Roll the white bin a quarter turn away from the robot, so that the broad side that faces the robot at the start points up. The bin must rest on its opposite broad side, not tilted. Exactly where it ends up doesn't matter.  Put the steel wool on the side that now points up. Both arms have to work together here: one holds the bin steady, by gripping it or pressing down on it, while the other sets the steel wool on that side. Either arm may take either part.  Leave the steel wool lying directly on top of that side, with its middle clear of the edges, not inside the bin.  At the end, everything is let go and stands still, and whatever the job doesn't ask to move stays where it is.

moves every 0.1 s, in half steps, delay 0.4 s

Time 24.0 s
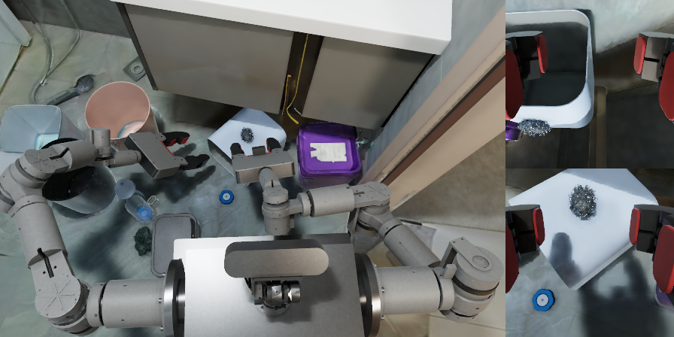C570 R503821385489577563599501516106e584750318 L446853397550576542437499577106e379708323

hold
hold
hold
hold
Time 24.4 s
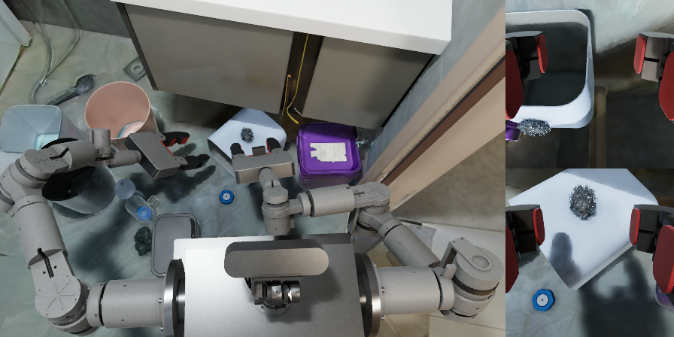C570 R503821385489577563599501516106e583750318 L446853397550576542437499577106e379708323

hold
hold
hold
hold
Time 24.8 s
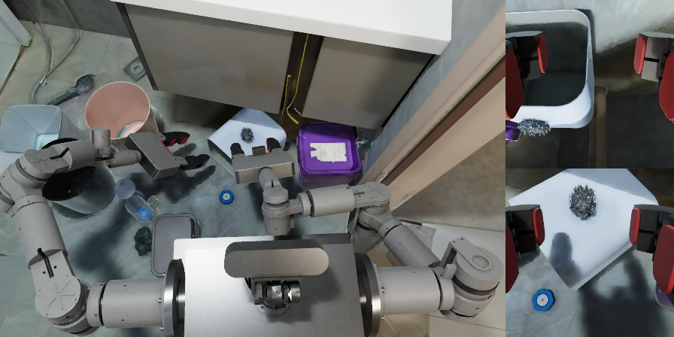C570 R503821385489577563599501516106e583750318 L446853397550576542437499577106e379708323

done
